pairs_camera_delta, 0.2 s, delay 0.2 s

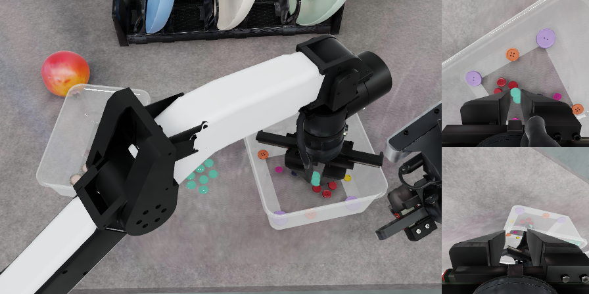R 228 69 668, -19 13 97, -88 43 -23, 29. L 141 46 795, 10 56 82, -95 -20 25, 13. Camera 717, -3 -54 -84

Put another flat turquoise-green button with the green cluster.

R: position x=+0 y=+0 z=+0 grip=-1 | L: position x=-3 y=-17 z=-27 rotation rx=+0.9 ry=+1.1 rz=-0.7 grip=-13
